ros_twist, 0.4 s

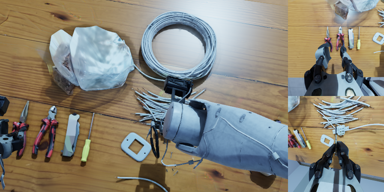R 430 -5 116, 22 16 -96, -3 -98 -17, 5. L 345 378 172, 59 1 -81, 1 -100 -1, 31. Camera 188 19 1029, 33 6 -94, 16 -99 0

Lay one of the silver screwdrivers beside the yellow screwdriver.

right_twist: {linear: {x: -0.027, y: 0.112, z: -0.018}, angular: {x: 0.09, y: -0.01, z: 0.03}}
right_gripper: {position: 0.000}
left_twist: {linear: {x: 0.000, y: 0.000, z: 0.000}, angular: {x: 0.00, y: 0.00, z: 0.00}}
left_gripper: {position: 0.031}
